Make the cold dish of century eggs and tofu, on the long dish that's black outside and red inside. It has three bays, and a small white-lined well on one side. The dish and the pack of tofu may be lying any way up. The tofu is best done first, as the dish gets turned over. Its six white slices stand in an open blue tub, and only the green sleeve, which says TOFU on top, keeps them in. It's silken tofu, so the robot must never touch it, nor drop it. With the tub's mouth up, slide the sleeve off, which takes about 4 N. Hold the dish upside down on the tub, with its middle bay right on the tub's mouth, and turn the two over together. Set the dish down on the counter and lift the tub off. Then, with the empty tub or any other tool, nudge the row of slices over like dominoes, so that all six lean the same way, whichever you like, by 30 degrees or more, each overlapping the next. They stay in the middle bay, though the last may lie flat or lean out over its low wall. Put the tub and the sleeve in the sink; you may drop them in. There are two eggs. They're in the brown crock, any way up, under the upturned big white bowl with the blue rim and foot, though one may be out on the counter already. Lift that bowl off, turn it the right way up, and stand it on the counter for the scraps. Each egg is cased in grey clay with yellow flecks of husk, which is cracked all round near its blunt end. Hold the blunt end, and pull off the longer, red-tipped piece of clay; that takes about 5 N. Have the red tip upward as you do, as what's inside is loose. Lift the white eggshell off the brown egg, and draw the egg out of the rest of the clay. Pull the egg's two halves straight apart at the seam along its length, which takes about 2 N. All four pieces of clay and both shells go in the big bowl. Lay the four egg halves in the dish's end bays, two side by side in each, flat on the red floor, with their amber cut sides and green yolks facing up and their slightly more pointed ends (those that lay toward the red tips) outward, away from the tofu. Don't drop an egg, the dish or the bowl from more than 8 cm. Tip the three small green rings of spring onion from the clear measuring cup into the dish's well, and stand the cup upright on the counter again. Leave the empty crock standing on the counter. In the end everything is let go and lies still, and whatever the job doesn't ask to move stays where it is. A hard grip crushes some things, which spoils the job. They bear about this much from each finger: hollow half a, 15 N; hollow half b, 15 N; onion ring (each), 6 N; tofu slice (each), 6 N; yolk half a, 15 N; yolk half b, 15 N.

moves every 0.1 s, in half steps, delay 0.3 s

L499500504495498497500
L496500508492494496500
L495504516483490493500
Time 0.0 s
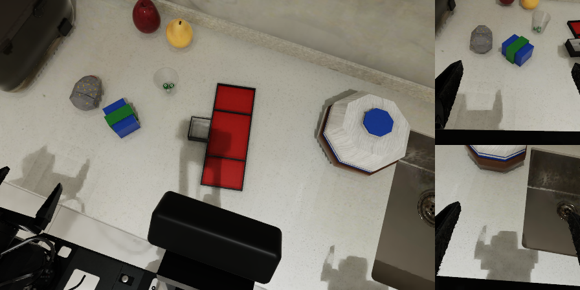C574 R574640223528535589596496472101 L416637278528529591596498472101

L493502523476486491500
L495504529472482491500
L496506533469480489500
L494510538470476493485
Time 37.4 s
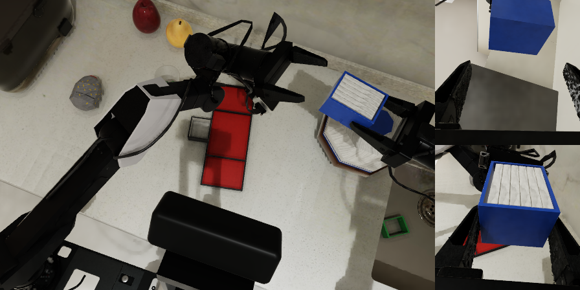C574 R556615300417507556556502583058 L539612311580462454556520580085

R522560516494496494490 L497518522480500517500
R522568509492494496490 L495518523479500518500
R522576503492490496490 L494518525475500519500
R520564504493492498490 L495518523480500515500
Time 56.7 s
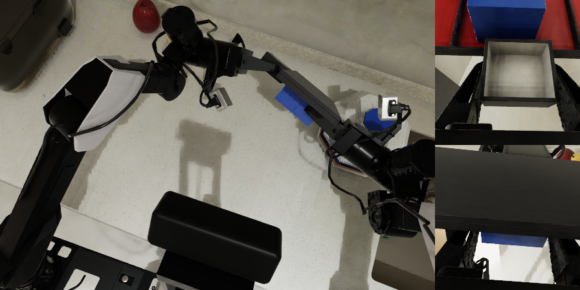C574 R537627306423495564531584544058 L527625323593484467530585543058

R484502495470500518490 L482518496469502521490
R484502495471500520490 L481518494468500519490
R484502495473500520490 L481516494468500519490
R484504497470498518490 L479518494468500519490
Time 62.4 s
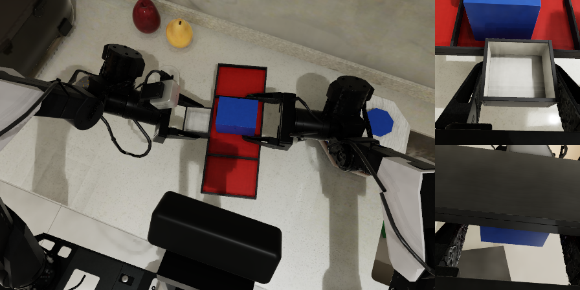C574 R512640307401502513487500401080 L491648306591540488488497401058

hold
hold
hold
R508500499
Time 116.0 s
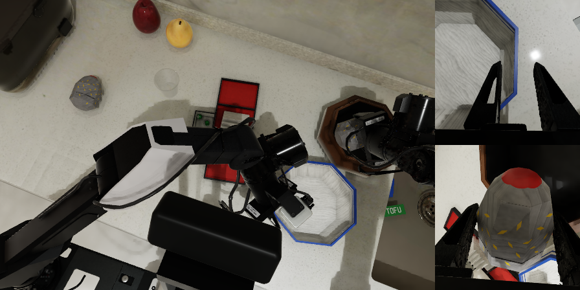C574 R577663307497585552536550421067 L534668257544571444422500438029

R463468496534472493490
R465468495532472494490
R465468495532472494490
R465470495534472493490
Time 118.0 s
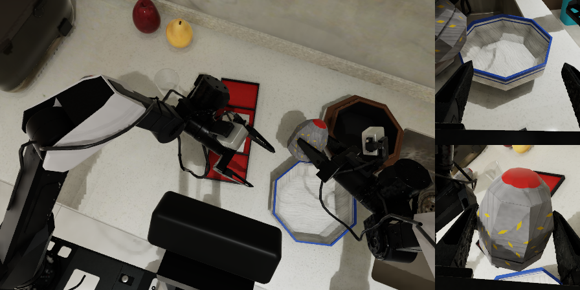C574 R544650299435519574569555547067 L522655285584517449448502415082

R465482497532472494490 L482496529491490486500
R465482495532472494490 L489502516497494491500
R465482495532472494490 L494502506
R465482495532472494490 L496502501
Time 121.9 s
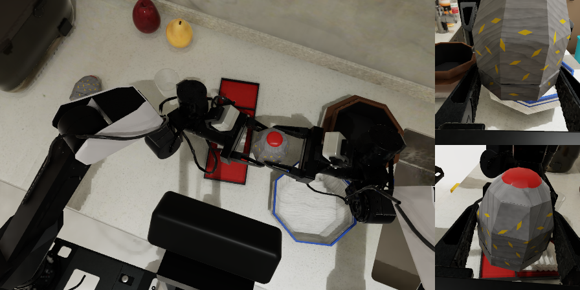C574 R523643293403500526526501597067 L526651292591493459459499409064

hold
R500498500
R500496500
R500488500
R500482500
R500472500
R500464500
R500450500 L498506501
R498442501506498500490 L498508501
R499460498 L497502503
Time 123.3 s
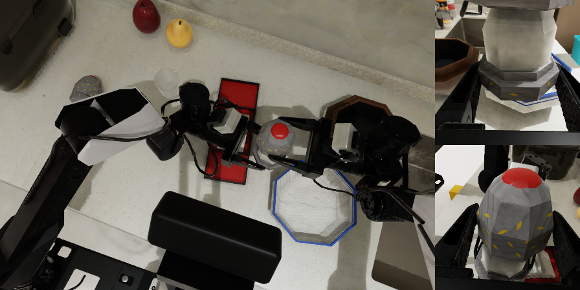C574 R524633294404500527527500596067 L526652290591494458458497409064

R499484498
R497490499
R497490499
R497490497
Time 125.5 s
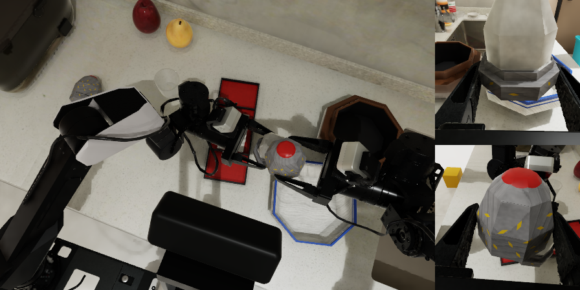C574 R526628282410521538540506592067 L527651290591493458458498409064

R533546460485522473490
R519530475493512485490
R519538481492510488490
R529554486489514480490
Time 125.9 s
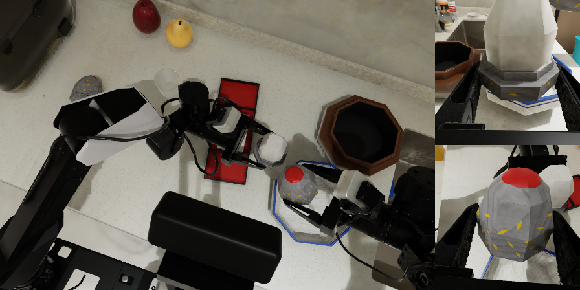C574 R532634272423543548555506583067 L527651290591493458458498409064

R527554487488514483490
R527558491489512485490
R531568498488514483490
R533576497486514484490
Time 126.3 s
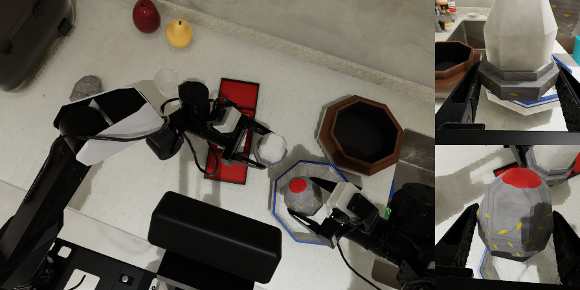C574 R537643268433554551562504578067 L527651290591493458458498409064

R528580497487512487490
R525584500488512489490
R518572498489508491490
R511574494490504495490
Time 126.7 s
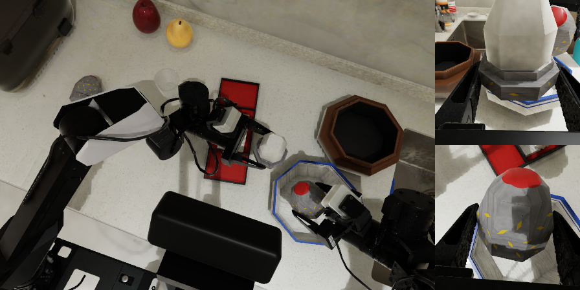C574 R542653269444564553569500572067 L527651290591493458458498409064

R507576496493502498490
R504582492492502501490
R503582491492502501490
R503562489492502501490
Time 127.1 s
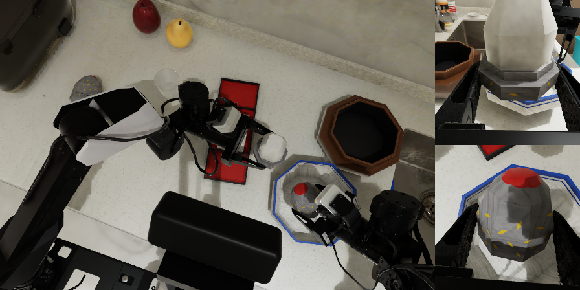C574 R545663269450567554572498569067 L527651290591493458458498409064

R503546489492500501490
R501524491494500500514
R503510495498502501512
R503486497498502501508
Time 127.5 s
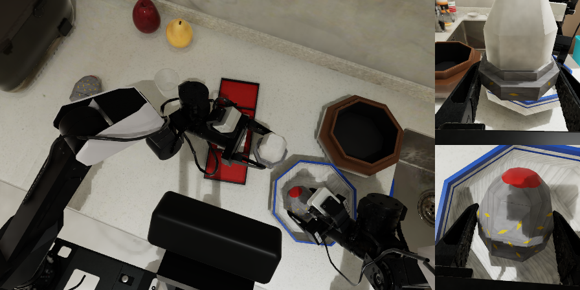C574 R545677269451569553573499569067 L527651290591493458458498409064

R503468495
R497434505503504501500
R493406517507506502500
R475392532511514503500
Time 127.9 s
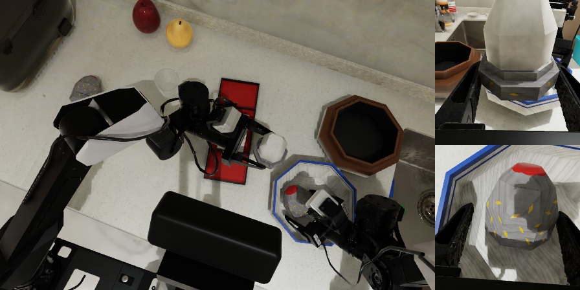C574 R545678267450571550572502569077 L527651290591493458458498409064

R463388546516522503500
R442390553521526506493
R434396554520530508493
R427404552518526509495
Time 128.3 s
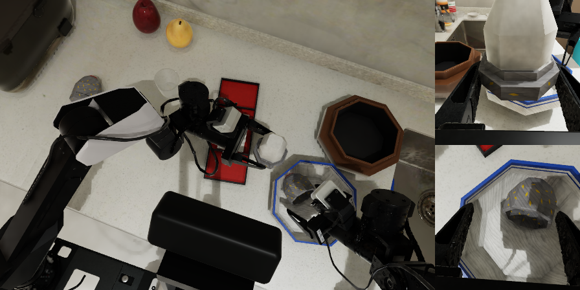C574 R543663271455570555579502562077 L527651290591493458458498409064

R430412549516524509500
R444436534511518507500
R457458523506510504500
R475486508
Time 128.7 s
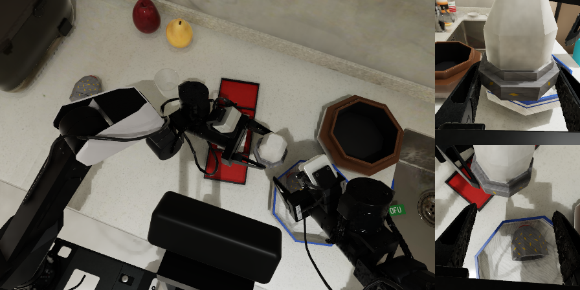C574 R533645282469562572591498541070 L527651290591493458458498409064

R488500502
R497508499
R500506500
R500506500
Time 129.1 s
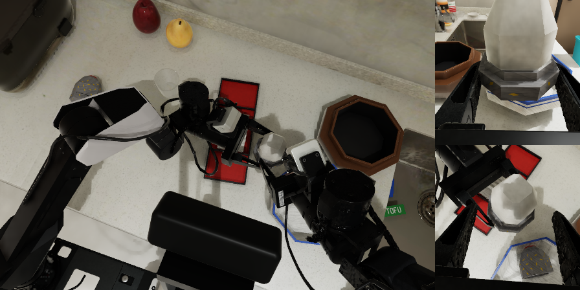C574 R527636286472557577594499534070 L527651290591493458458498409064

R500506500
R500504500
hold
hold
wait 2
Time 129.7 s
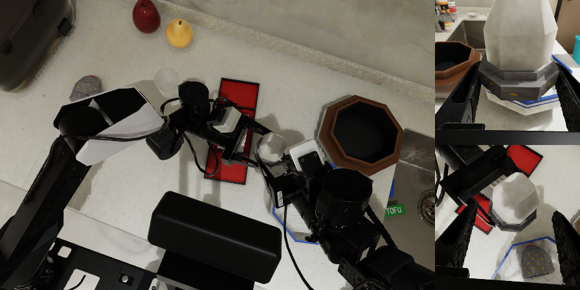C574 R527637286472558577594499535070 L527651290591493458458498409064

R497504505
R497508509
R492516522
R491520530
R492524532
R492526528
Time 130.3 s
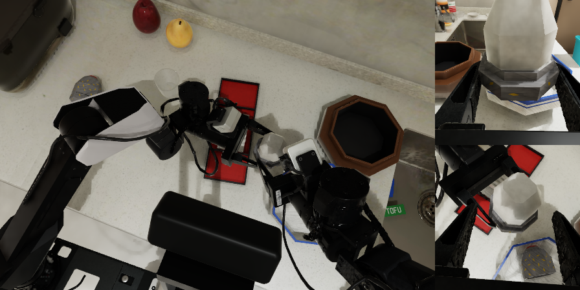C574 R526638287472558577594499535070 L527651290591493458458498409064

R496518518
R497512511
R500504506502500499471
R501500504502500499471
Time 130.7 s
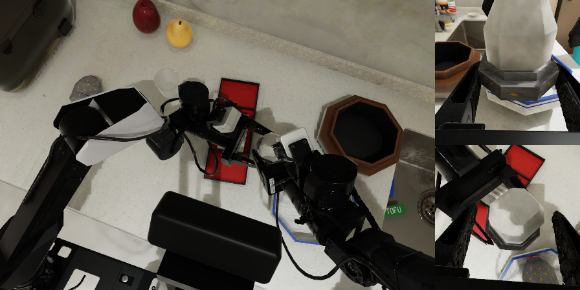C574 R524641292472558577594500534070 L527651290591493458458498409064

R503500501500500500484
R503500501500500500491
R503500501500500500491
R502500499500500500491
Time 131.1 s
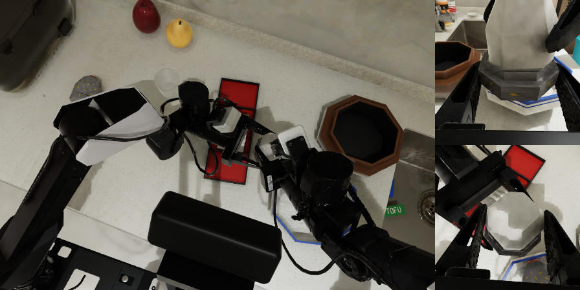C574 R524642293472558577594500534051 L527651290591493458458498409064

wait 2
R500498500
R500496500
R500484500
R500474500
R498460501
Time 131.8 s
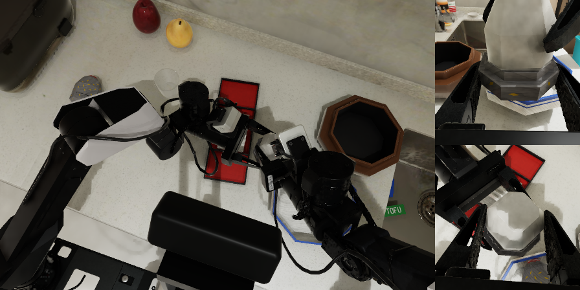C574 R524642294472558577594500534051 L527651290591493458458498409064

R499450503
R496446501
R498448501
R496458499
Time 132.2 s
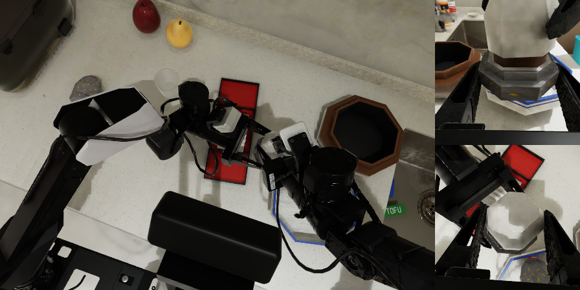C574 R524639293473560576594499534051 L527651290591493458458498409064

R498468501
R496482499
R497490499
R497494499
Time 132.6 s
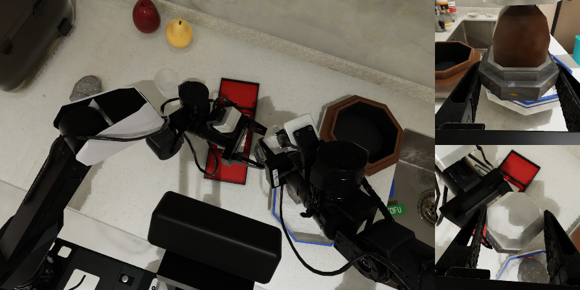C574 R524632294473559576594499535051 L527651290591493458458498409064

R497494499
R497494499
R497494499
R498496501
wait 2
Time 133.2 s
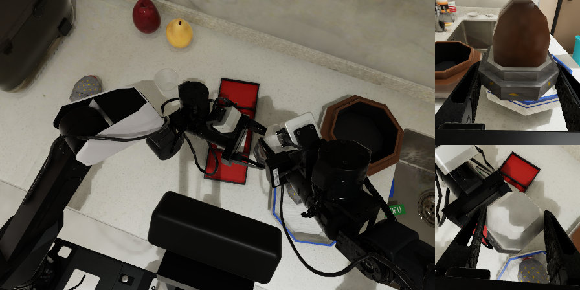C574 R524631294472558576594499535051 L527651290591493458458498409064

hold
R505492496497504503490
R511486494493508504490
R522476491488516508490
R532470487485522513490
R539478485482526515490
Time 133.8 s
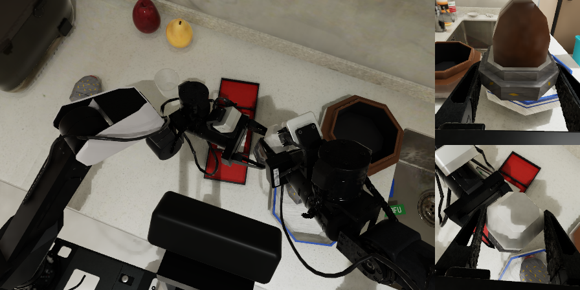C574 R525630293473560576595501533051 L527651290591493458458498409064

R543488484480528515490
R546506485479530513490
R546520485477530514490
R547540484477530514490
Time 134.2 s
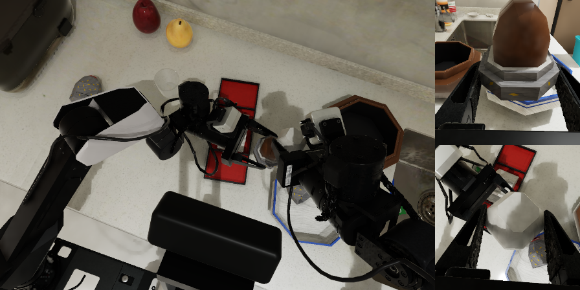C574 R530627290478567571598514516051 L527651290591493458458498409064

R547552484477528514490
R544566481477526512490
R542576482478526509490
R533566485484520508490
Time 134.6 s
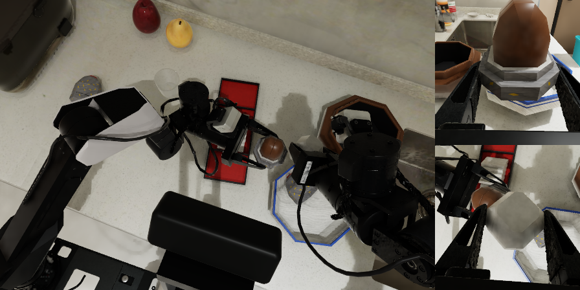C574 R538631287485575565596526493051 L527651290591493458458498409064

R528570489484516508490
R528576489482518508490
R533586485479520507490
R521560489486512503490
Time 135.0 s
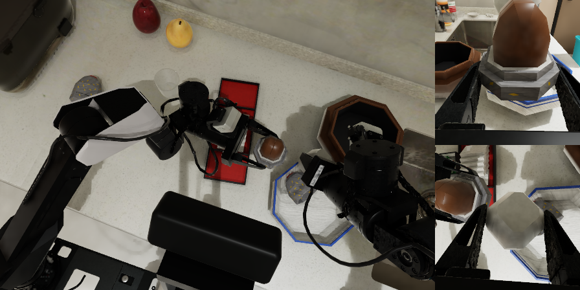C574 R544641284487580558591532475051 L527651290591493458458498409064

R520560489488508502490
R518570492489510506490
R523580488487514506490
R516590486486510503490
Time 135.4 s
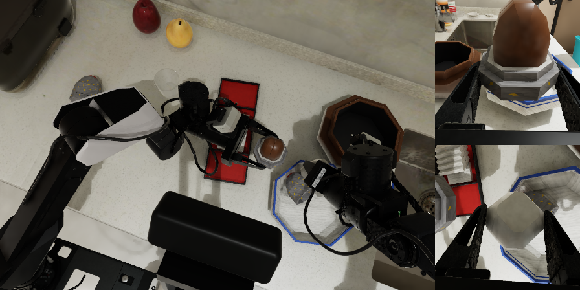C574 R548653283489585552587534463051 L527651290591493458458498409064

R511590488490506501490
R507566489492502501490
R506562487493500498490
R501570485491498499490
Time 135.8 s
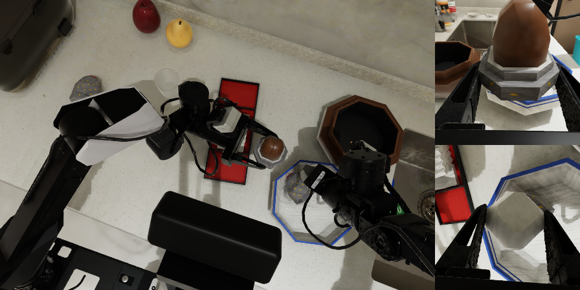C574 R551665282489586550583536457051 L527651290591493458458498409064

R499572479487498500490
R497570467483498499490
R500550468485498499514
R506534473487498498509
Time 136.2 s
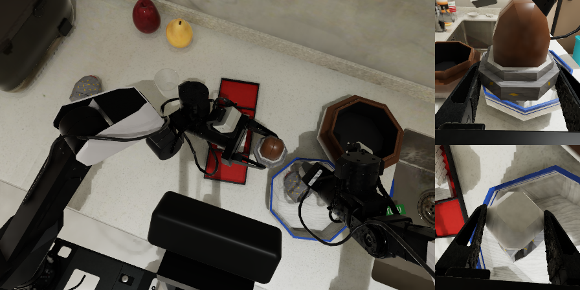C574 R552671286490583554581538457051 L527651290591493458458498409064

R505508477489498497505
R506474492
R502448493494502500500
R502426499497504503500
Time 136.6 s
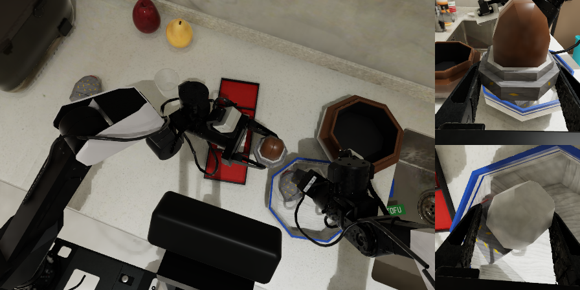C574 R551677282488586549582536455061 L527651290591493458458498409064

R499436509
R501448510498512507500
R499458504487520511500
R499464509481522513500
